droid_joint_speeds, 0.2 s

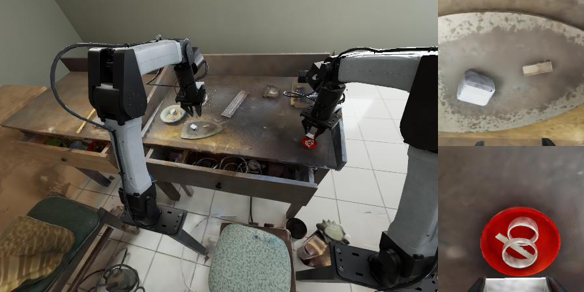R joints 20 121 96 -66 -1 53, 373 -169 58, -1 1 -100, -54 -84 0, 29. L joints -6 117 100 -74 0 -11, 388 268 99, -1 0 -100, 9 -100 0, 28. Camera -94 -3 559, 57 24 -79, 23 -96 -12

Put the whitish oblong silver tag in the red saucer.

[0.00, 0.03, 0.02, -0.01, 0.00, 0.00, 1.00, 0.00, 0.00, 0.00, 0.00, 0.00, 0.00, 0.71]
